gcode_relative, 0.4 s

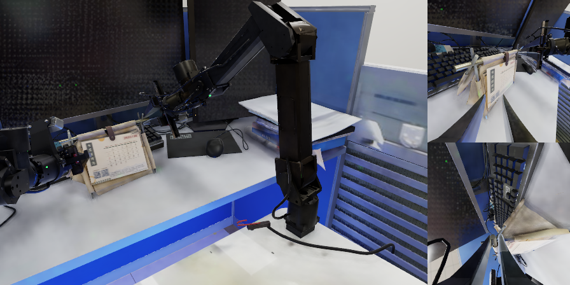R 464 -175 148, 71 52 -47, -52 -6 -85, 14. L 383 36 115, 62 -74 -26, -66 -67 34, 28. Camera -306 153 433, 74 -54 -40, -59 -80 0

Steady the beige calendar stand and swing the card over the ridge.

T1 G91 G1 X-0.8 Y0.9 Z0.6 A0.0 B0.3 C0.2 S0.0
T2 G91 G1 X0.0 Y0.0 Z0.0 A0.0 B0.0 C0.0 S27.1
